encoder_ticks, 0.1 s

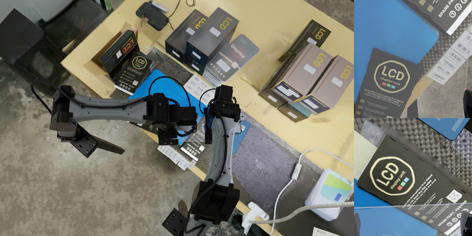R joints 27 122 108 -76 0 78, 366 -122 98, -1 -1 -100, -77 -64 2, 90. L joints -50 114 102 -71 0 0, 264 -3 130, 8 -9 -99, -76 -64 0, 97. Camera 153 -111 924, 19 14 -97, 63 -78 1
2359,3441,3271,1187,2049,2930,90,1483,3347,3204,1245,2049,2050,97

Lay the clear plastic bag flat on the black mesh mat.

2329,3436,3235,1218,2049,2879,79,1548,3189,3009,1358,2106,2223,98
